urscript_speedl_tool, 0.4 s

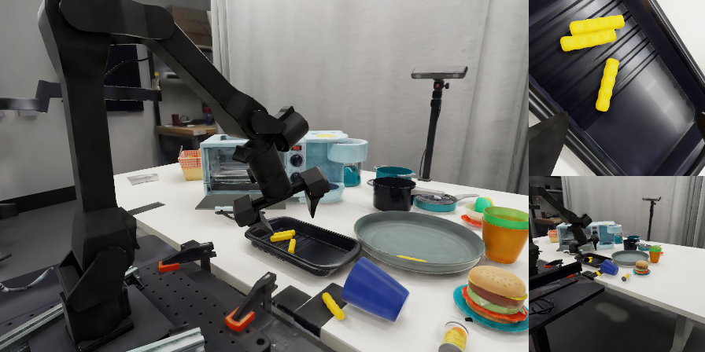R 47 252 574, 32 88 35, 93 -36 5, 85. Camera 332, -1 26 97, 100 3 0

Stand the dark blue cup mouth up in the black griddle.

speedl(in_tool([-0.045, 0.040, -0.001, 0.00, -0.20, -0.25]), a=5)
rq_move(0)
